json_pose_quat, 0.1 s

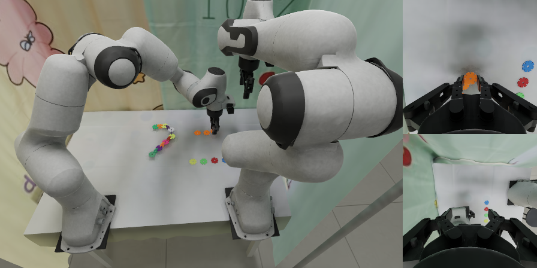R 328 -315 308, 0 1 -100, -100 3 0, 85. L 371 -208 46, -1 -1 -100, -100 -8 1, 30. Camera -404 -96 863, 67 -4 -74, -7 -100 0
{"right": {"position": [0.328, -0.315, 0.308], "rotation": [0.003, -0.696, 0.718, 0.004], "gripper": 0.085}, "left": {"position": [0.371, -0.208, 0.046], "rotation": [0.004, 0.735, -0.678, 0.000], "gripper": 0.030}}

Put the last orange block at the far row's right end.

{"left": {"position": [0.386, -0.221, 0.037], "rotation": [-0.001, 0.734, -0.679, -0.003], "gripper": 0.017}}
